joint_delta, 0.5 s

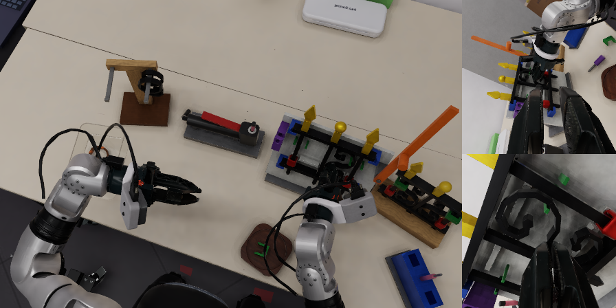R joints -32 -22 19 -19 84 -7 -62, 392 -130 136, 94 -5 -33, -32 -48 -82, 4. L joints -20 58 5 -15 -34 -25 -68, 237 87 230, 16 -98 -14, -59 2 -80, 15. Camera 75 -34 922, 34 12 -93, 32 -95 0

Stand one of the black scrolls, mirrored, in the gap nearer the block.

R500502500500500498499515 L548498542514636502590512
